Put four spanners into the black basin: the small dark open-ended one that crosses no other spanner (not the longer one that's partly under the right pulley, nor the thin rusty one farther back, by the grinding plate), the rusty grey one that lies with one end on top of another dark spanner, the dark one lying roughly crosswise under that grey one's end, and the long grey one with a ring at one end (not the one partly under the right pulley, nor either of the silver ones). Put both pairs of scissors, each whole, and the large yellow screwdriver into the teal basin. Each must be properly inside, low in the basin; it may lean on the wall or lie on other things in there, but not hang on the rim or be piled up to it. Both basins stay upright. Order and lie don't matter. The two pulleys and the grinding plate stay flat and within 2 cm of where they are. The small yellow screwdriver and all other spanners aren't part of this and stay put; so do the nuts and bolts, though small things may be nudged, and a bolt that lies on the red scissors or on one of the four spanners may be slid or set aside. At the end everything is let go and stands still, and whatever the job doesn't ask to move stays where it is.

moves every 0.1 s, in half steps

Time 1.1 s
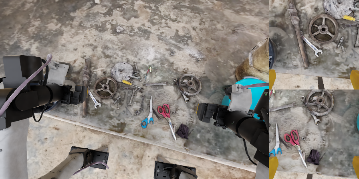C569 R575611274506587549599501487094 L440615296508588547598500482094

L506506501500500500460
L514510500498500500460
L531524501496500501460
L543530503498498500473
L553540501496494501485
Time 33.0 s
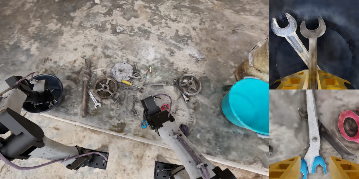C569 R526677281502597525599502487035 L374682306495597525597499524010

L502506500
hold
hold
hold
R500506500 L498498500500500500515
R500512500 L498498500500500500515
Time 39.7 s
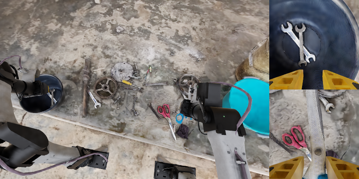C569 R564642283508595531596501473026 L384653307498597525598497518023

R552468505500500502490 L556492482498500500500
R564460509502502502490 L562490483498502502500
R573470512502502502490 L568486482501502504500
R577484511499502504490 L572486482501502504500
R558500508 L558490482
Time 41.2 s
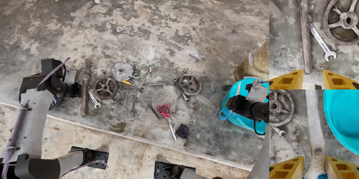C569 R612632283517592535590500456026 L432650304504597525600496501023

R586530516505504503490 L574502479501498504500
R588532516505506503490 L574504479501498504500
R588532514505506503490 L571504478501498504500
R589534513505506503490 L571506478501498504500
R589534513505506503490 L570512480501498504500
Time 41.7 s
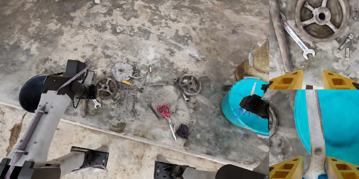C569 R629635284521591535587499450026 L450651302505597524600496495023

R589536513505506503490 L568518480501498504500
R591536513505506503490 L564528481501498504500
R591536511505506503490 L562536481499498504500
R591538511505508503490 L562542481499498506500
R591540509505508503490 L562548481497498507500
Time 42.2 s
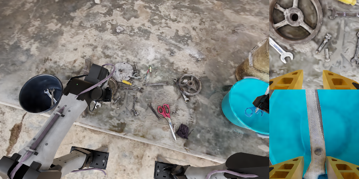C569 R647638286525590536583499444026 L467654301508596526599495489023

R581550509505506505490 L559550480495498507500
R572560506505506505490 L558550482495498507500
R552578505503502506490 L558548482497498507500
R536590506503500506490 L560548482497500507500
R514608502502500510490 L560548482497500509500
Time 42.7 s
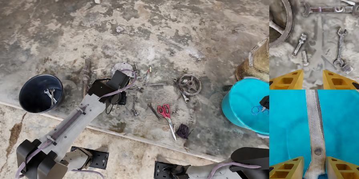C569 R660644288531587538581497441026 L483661299509597524599495484023

R499630494496498515490 L558548484497500509500
R492636489496498515490 L559542490501500506500
R494626489498500513490 L560532496
R492600487496500513490 L541516501505498503500
R492590487498500513490 L531516505507496503500
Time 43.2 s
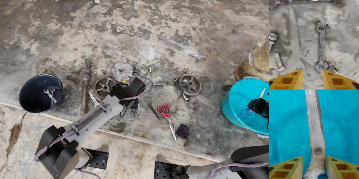C569 R660660288530588538581498441026 L496670296508598521598496481023

R496588490498500511490 L524518508507496503500
R491596485496500513490 L523520504507498503500
R489588486496500515490 L515514504505498503500
R489586486496500515490 L507514503505498503500
R492582487496500513490 L503518506505498503500
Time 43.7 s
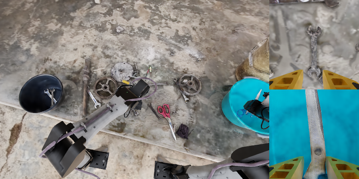C569 R660666288530587538581498441026 L500673297508597522598496481023

R492580487496500513490 L501520504505498503500
R489578486496500515490 L498524498503498506500
R489576486496500515490 L493526495503498506500
R489574486498500513490 L490530491501498508500
R489574486498500513490 L484532489499498508500
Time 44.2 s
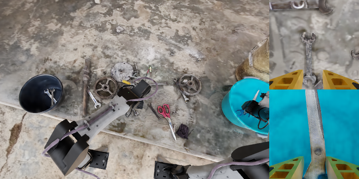C569 R660670288530587538581498441026 L503675298510597524598494480023

R487570484496500515490 L482532487499498508500
R489564486496500515490 L482526489499498508500
R489560486498500513490 L482520489499498508500
R489558486498500513490 L484518489499498508500
R489556486498500513490 L484518489499498508500
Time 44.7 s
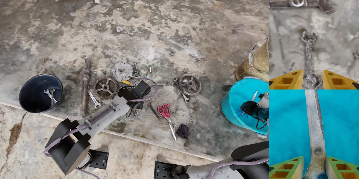C569 R660672288530588538581498441026 L502677298510597524598495480023

R489554486498500513490 L484518489499498508500
R492548487498500511490 L486514492499498506500
R493530493499498506490 L491508497
R496510501 L496504499
hold
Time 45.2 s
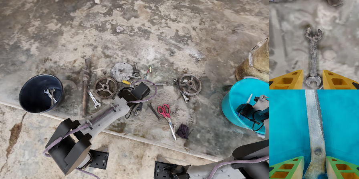C569 R659679286525589537581502441026 L500679297507597523598498481023

hold
hold
hold
R500498500500500500515 L500506500
R502498500500500500515 L500512500
R502498500500500500512 L500516498
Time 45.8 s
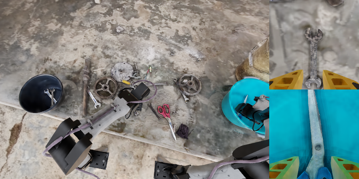C569 R659679286525589538581502442039 L500680297507597524598498481023

L497518496
L500518498
L500518498
L500518498
L500512498
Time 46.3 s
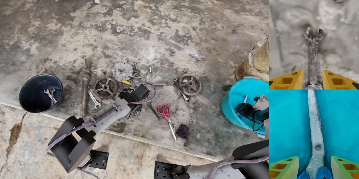C569 R659679286525589538581502442039 L500684297507597524598498481023

L500512498
L500514500
L500518498
L498518498
L498518498
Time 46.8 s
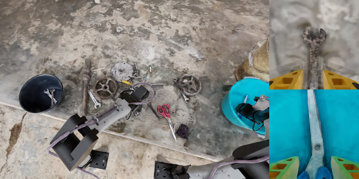C569 R659679286525589538581502442039 L500687297507597524598498481023

L500518498
L500518498
L500518498
L497518496
L500500500500500500500
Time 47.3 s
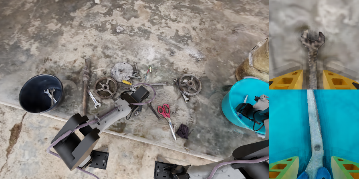C569 R659679287525589538581502442039 L501688298507596526598498481023

L500500500
hold
hold
L500500500500500500476
L500500500500500500476
L500500500500500500492
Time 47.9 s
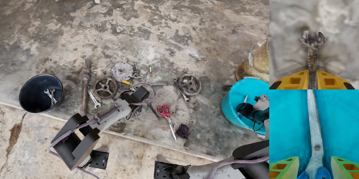C569 R659679287525589538581502442039 L501688298507596526598498481009

L500500500500500500492
L500500500500500500492
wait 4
R500486500 L502498500
R500472500 L502494502
R502444502 L505480503
R505418503 L505468503
R507412505503500493500 L508460509
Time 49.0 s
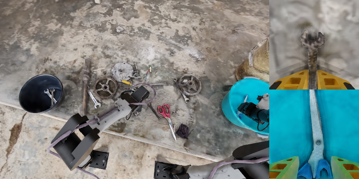C569 R658673286521591535581503442039 L500688297505597524598500481009

R507382507507500491500 L502430512503500495492
R503356504505500491500 L494400515507498493492
R496346511506496489494 L475372522510496488492
R487352516510494486494 L459352531516496485492
R467396518506490489500 L447364533516496485492
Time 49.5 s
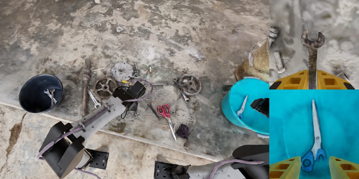C569 R658654286520592535581504442034 L491674295501598521599502485009

R455424520507486491500 L446384529514498487492
R444438526505482491500 L447402523510500488492
R449446523505484491500 L467424520508502488492
R440454518503482493500 L467422520510504488492
R430466516501482496500 L458418517510504490492
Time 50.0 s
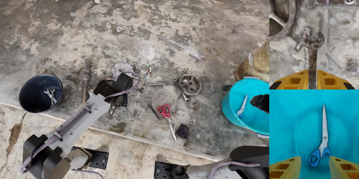C569 R652648289520591537586501449034 L480663297500598521599502489009

R424472517502480498500 L448414517510502490492
R413472523502476498500 L441418520514500489492
R407468524502474498500 L436428519512500490492
R426470519504478497500 L454444514510502490492
R420470520504478497500 L452454514510502490491
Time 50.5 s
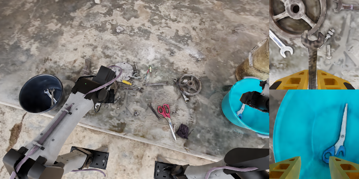C569 R639646293515591538592501460034 L466656299500598522600501495009

R412474517502476498500 L445460513510502490492
R398474521500472498500 L429462510511500492492
R393470524501470496500 L424468507509500494492
R392472520501470496500 L423476501505502495492
R394474518500470498500 L423482499503502495491
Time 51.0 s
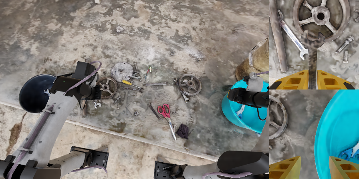C569 R622644299509592539597500477034 L450653302500597524600500502009

R395478518500470498500 L422484497503502495492
R395482518500470498500 L424484497505502495492
R395484514500470498500 L424484497505504495492
R395484514500472498500 L425482499505504495492
R396484511500472498500 L425482501505504495492
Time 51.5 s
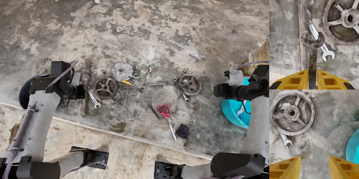C569 R604643305502592538600500496034 L431653302499597523600500508009

R396486511499472496500 L426482505506504497492
R398488509497472496500 L427482510508504497492
R400488507497472496500 L426478517508502497491
R404488506499474494500 L422474519510502496492
R406486508499474494500 L420472520510502498492
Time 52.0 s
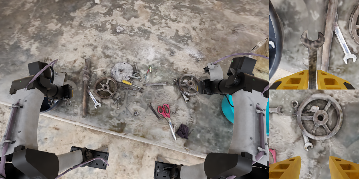C569 R585643310495593536599500515034 L414654302498598521599499514009

R406486506499474494500 L422474517510502498492
R408486508499474494500 L422474517510502498492
R411484511501474494500 L420474518510502498491
R411482515503472493500 L418474520510502498492
R414482521503472493500 L420476520510502498492
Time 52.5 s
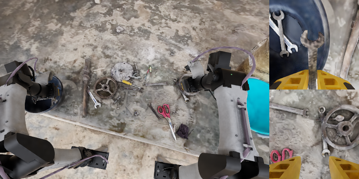C569 R567642313489594533594499533034 L396654303497598521598499519009

R414488521501472494500 L420478518510500498492
R415498523499474492500 L420482518510500500491
R412502521499474492500 L418486518510500500491
R414506521499474492500 L428500516510500500492
R416508520499474494500 L436510515510500500491
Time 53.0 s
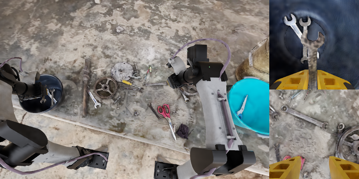C569 R549642319486594530587497550034 L380657304496598520597499524009

R418518520499474494500 L454526516510502500492
R420526518499472494500 L467536518512504500492
R420534518499472494500 L484550513510504498491
R422536519501472494500 L500570500505504495492
R421536524503472493500 L506578497503504493491
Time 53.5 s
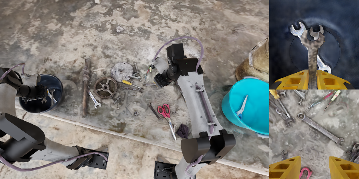C569 R533649322482595524576498564034 L374669306494597523597500525009

R421536524505472493500 L505576495503504493491
R419536524505472493500 L504562497503504495491
R420536522503472493500 L504552497503504495492
R421536524503472493500 L502532500503504495491
R421538524505470493500 L502520500503504495492
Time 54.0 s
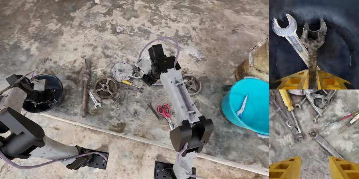C569 R518658327481596521564496577034 L375682306495597522597500525009

R420540520505470493500 L500506502506504497492
R418538520503470495500 L498500502506504497491
R419538522505470495500 L500498502506504497491
R422538517503472495500 L498496502506504497492
R444528505501480496500 L500496502506504497492
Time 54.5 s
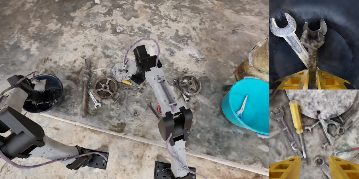C569 R503666332479596519549494587034 L375682306495597522597499524009

R451528500501482496500 L501496504506504497492
R458526501501486496500 L500496502506502497491
R456528501501486496500 L500496502
R465524496499490496500
R472524491499492496500 L500496502
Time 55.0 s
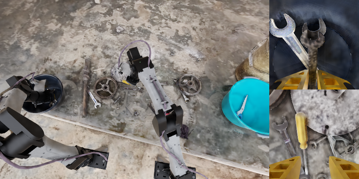C569 R497672333479596517542493590034 L375682306497597524597497523009

R479520493 L500496502
R479520493
R480526491
R480534487 L498496500
R485534484495498497500
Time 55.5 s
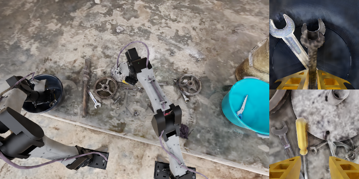C569 R495672334478596519541492591034 L375682306497597525597497523009

R485532484495498497500
R485536484495498495500 L498496500
R485534484495498497500
R485532484495498497500
R489530482495498495500
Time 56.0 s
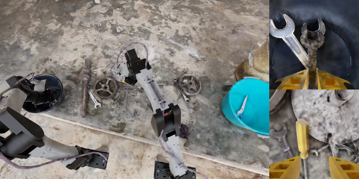C569 R494674334478596519541492591034 L375682306497597525597497523009

R489526484495498495500
R489524484495498497500
R489522484
R492520487
R495508493
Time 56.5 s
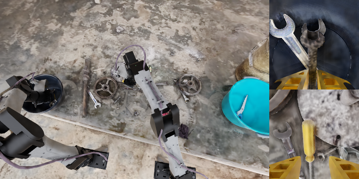C569 R493677332479596516539493592034 L375682306497597525597497523009

hold
hold
hold
hold
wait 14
R498502500 L500500500500500500515
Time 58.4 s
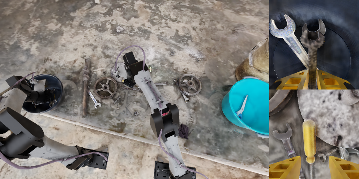C569 R493678332479596516540493591034 L375682306497597525597497523010

R494506499502498500500 L500500500498500500515
R491510495 L500500500498500500511
R489512494500496498500
R485506492
R483506495502494500500
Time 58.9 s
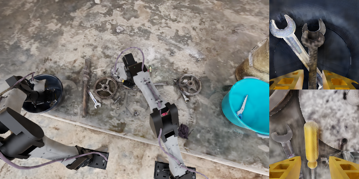C569 R492681331479596516539493592034 L375682306497597525597497523022

R485508496
R491514493
R493516495
R495518495 L499500504
R493516497 L499500504
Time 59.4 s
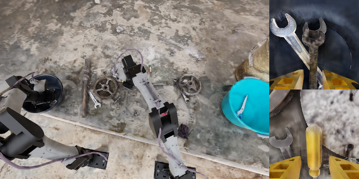C569 R491683331479596517539493592034 L375682306497597524597498523022

R493516497
R493516497
R495520495
R495520495
R495516493
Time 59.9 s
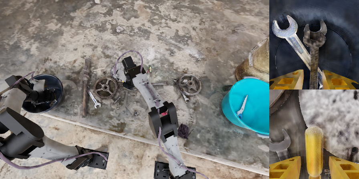C569 R491686331478596517539492592034 L374682306496597524597498523022

R495510495
R495508495
R495508493
R495508493
R497508492
R495508495
R497508494
R500500500500500500500 L500500500
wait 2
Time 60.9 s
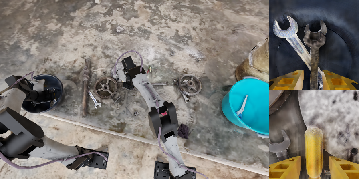C569 R490686332479596518538491592034 L374681306496597524597498523022

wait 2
R500502500
R500504500
R500504500500500500466
R500504500500500500466
R500502502500500500486
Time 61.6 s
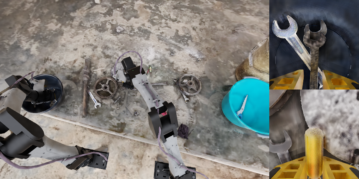C569 R490686331479596517538492592015 L374681306496597524597498523022

R502502502500500500486
R503502504500500500486
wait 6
R499498504 L500486500
R497494507 L500472500
R497484509 L498444502
R496474511 L497420505
R496468513 L495416507507500505500
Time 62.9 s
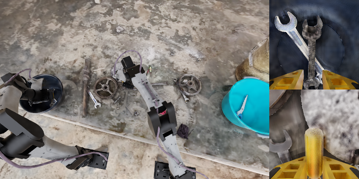C569 R490686331480597515538493592015 L375676305500598520597495524022

R506440513505502503490 L495392509510502509500
R518414513507504505490 L503370506510504509500
R537400512509508505490 L510378510512508510507
R549390512511510506490 L519398515514514510507
R563372512514514508490 L533426513511518506500
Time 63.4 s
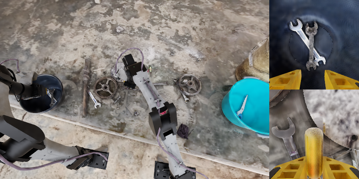C569 R493683329482598511538497592015 L376660305499598522597496523029

R549374514516512509490 L528450509509516505500
R554378505516512509490 L536460510509520505500
R558394494512514508490 L547460512509524505500
R568398484508516509490 L561462512511528504500
R559406490508516509490 L552468507509524503500
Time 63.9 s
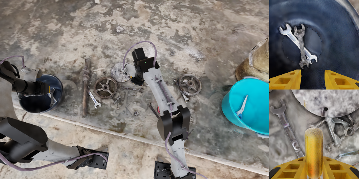C569 R505669330482597516546494588015 L383655308500597522599498510029

R561402490510516509490 L553476501506524501500
R560400486510516510490 L559486500504526499500
R570398480508520511490 L571488500504530497500
R557406486508518511490 L560486498504524497500
R558406486510518510490 L558484496506524497500
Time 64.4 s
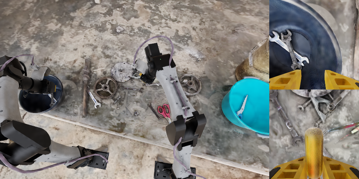C569 R517659329482597519554494584015 L392653310502597523600498497029

R560406482508518509490 L560486496506526497500
R567400476508520509490 L571488498504530497500
R556406484512516510490 L560488498504526497500
R557398488516518509490 L560490496504526497500
R560396482514518510490 L562490494503526495500
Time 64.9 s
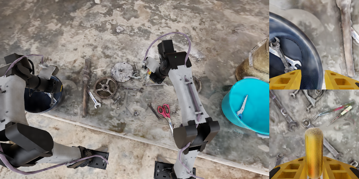C569 R529651325482597519562496579015 L401652311505597522599499483029

R568394480512520510490 L572490494503530495500
R553402489516516509490 L558490494505524495500
R556402493520518509490 L562492496506526497500
R562400483520520509490 L570492496504530497500
R560406482518520509490 L570492496504530497500
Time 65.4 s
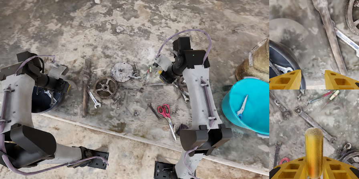C569 R541644323483596521569497572015 L411652312509597521595498468029

R572414480518524509490 L579492497503534495500
R577428477516526509490 L586492495503536495500
R582440470514530510490 L599492497503542495500
R586450469514530508490 L603492495503544495500
R584456471514530508490 L600492493503544495500
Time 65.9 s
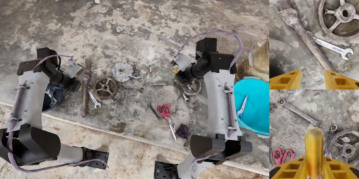C569 R558639320484595526581497559015 L428652315513597518584498446029

R582456472514530508490 L598492493503544495500
R582456470515530508490 L596494494503544493500
R582454470515530508490 L595494496503544493500
R580454470515530508490 L593502500503544493500
R580454472515530508490 L594508504503544495500
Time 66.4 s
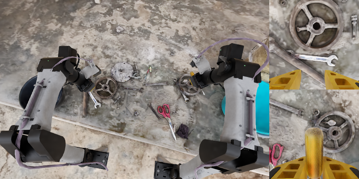C569 R576639316487594531590498543015 L446652315518597514567498425029

R580458470515530506490 L590518507501544496500
R580458470515530506490 L589524511501544496500
R578456470517530505490 L588526514503544493500
R578454472517530503490 L589526513505546493500
R578456470517530503490 L589526513505546493500
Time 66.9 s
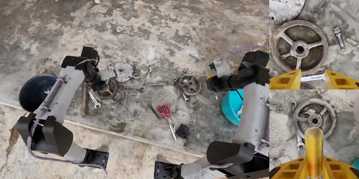C569 R595639312492593536597499525015 L462659316521598507544497410029

R578458472517530503490 L591526513503546493500
R579462474517530503490 L589526511503546493500
R581468474517530503490 L589526511503544493500
R581472476516530501490 L591526511503546491500
R581480478515530504490 L591526511503546491500
